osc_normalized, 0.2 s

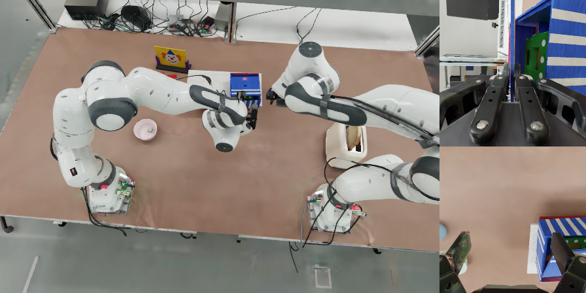R 333 -237 287, 11 1 -99, -2 100 1, 85. L 412 -72 223, 94 -19 -29, -30 -7 -95, 4. Camera -292 -4 1190, 40 2 -92, 8 -100 2

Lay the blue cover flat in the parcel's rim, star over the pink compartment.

[0.000, 0.000, 0.000, 0.000, 0.000, 0.000, -1.00, -0.021, -0.030, -0.013, 0.002, -0.042, -0.004, 0.99]
